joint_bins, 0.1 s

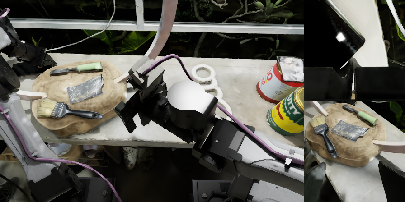R joints 55 61 30 22 2 1, 214 70 202, 59 79 -18, 80 -60 -1, 86. L joints 31 138 110 -37 15 -41, 494 447 17, 49 -2 -87, 81 -36 46, 0. Camera -9 0 586, 49 2 -87, 2 -100 -1

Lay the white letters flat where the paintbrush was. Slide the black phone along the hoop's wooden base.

127 128 127 129 127 128 255 128 128 128 128 128 128 0
